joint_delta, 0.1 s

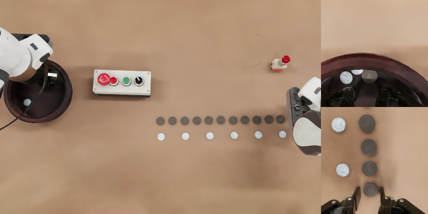R joints -4 9 -3 -155 1 163 -98, 401 -570 18, 0 0 -100, 100 3 0, 38. L joints -12 28 -19 -122 19 146 -44, 501 245 32, 2 2 -100, 1 -100 -2, 34. Camera 267 -113 892, 18 -2 -98, 2 -100 2

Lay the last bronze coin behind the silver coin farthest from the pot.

L519492483505475484530501
